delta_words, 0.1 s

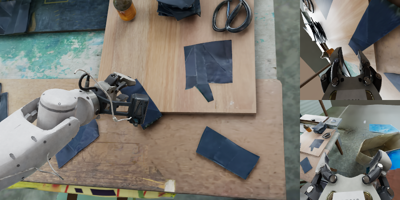R 383 602 255, -15 28 95, 99 1 16, 126. L -260 838 377, 39 75 54, -36 66 -66, 45. Camera 885, -21 91 36, 97 23 0

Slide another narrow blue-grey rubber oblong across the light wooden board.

L left 3 up 2 near 7 tipaway 2 cw 2 tipright 2 open 1
